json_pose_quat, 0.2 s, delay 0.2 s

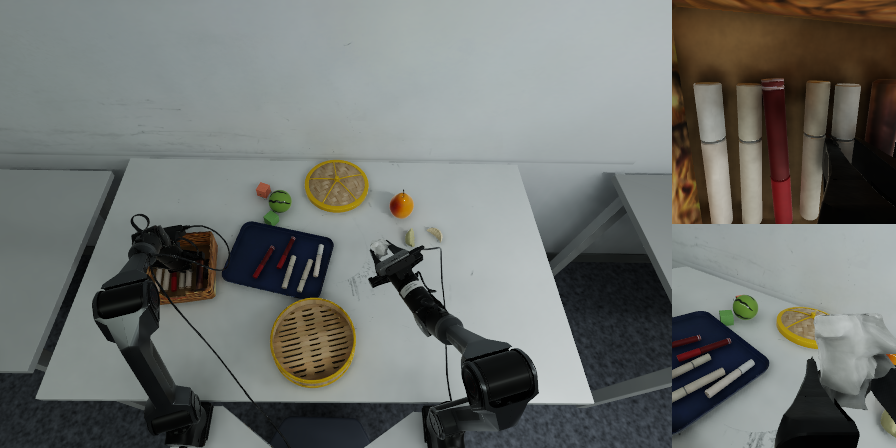R 377 -155 182, 87 43 -23, 47 -87 15, 43. L 395 389 25, 14 -8 -99, 16 -98 10, 14. Camera -103 -31 1045, 54 -1 -84, 1 -100 2
{"right": {"position": [0.377, -0.155, 0.182], "rotation": [0.095, -0.749, -0.237, -0.612], "gripper": 0.043}, "left": {"position": [0.395, 0.389, 0.025], "rotation": [0.045, 0.993, 0.085, 0.068], "gripper": 0.014}}

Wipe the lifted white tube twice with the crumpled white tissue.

{"right": {"gripper": 0.038}, "left": {"rotation": [0.045, 0.993, 0.085, 0.069], "gripper": 0.027}}
